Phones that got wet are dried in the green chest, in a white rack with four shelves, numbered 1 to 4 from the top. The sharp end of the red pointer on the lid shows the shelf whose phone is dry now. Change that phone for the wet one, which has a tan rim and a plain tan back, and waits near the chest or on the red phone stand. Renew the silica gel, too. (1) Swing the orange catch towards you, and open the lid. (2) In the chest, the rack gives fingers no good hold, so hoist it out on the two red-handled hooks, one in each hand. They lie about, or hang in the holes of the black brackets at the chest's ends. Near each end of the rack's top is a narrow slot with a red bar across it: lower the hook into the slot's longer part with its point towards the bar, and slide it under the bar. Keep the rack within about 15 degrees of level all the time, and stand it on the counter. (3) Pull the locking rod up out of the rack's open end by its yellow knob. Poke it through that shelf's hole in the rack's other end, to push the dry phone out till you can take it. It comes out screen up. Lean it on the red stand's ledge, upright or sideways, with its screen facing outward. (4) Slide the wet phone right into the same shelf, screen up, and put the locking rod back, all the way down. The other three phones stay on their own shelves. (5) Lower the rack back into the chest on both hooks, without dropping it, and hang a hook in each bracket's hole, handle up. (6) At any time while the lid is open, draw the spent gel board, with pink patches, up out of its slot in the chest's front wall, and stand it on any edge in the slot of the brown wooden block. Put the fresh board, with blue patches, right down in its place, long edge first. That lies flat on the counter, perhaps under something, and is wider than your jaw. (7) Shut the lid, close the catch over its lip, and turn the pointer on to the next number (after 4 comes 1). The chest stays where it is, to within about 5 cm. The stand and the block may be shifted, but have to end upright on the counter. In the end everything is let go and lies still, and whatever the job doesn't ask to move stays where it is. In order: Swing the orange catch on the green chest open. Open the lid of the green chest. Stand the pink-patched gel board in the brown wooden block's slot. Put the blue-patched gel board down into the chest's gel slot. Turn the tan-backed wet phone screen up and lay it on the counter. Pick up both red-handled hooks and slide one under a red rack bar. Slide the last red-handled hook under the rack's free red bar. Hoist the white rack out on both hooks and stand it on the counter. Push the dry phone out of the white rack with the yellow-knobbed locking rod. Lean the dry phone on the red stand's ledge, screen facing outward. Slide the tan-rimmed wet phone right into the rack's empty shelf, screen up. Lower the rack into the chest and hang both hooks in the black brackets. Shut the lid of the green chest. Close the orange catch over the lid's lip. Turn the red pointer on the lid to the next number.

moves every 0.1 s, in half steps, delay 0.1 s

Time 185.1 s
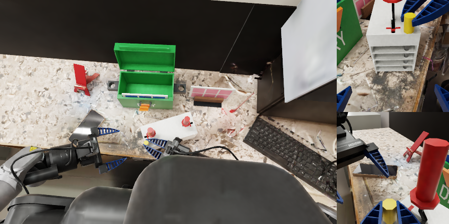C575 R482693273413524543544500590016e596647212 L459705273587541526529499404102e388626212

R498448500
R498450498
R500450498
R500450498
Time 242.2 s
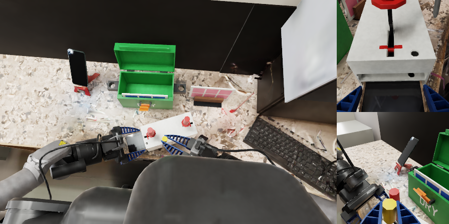C575 R498666272415522547550510586016e616627211 L476711277585546526529500404076e390631222

L500500500500500500515
hold
hold
hold
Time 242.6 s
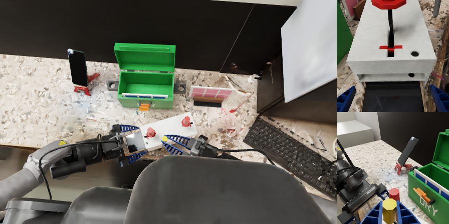C575 R498666272415522547550510586016e616627211 L476711277585545526529500404092e391631222

hold
L490500497501500494500
L477500493502500486500
L467504492504498483500
L471506494504498485500
L473504493502498486500
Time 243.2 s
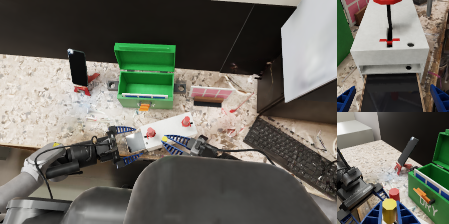C575 R498666272415522547550510586016e616627211 L473711276589536526528500404092e393634219

L471502494504498485500
L469504494504498485500
L473504495502498486500
L473502497504498485495
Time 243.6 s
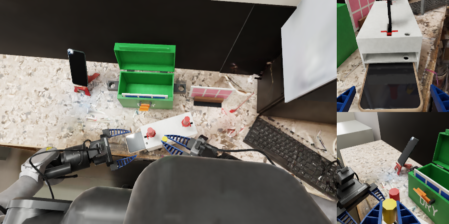C575 R498666272415522547550510586016e616627211 L467711274593525527528499404092e397639218

L471502496506500485495
L469502496504500483500
L474502499504498485500
L486502502503498494460
